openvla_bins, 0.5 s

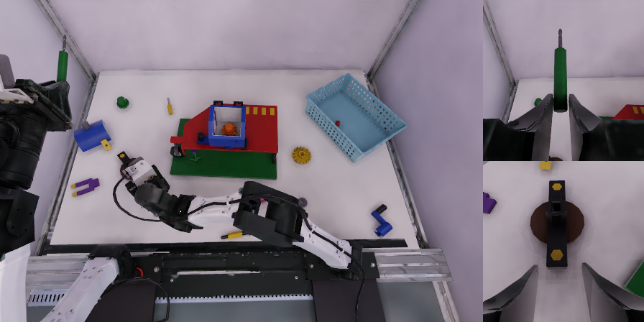R -301 62 839, -65 -51 56, 74 -60 31, 45. L -328 -134 479, -1 -93 38, 100 -1 1, 14. Camera 837, 1 -47 -88

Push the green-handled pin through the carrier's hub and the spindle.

128 128 128 128 129 128 136 129 128 128 128 129 128 0
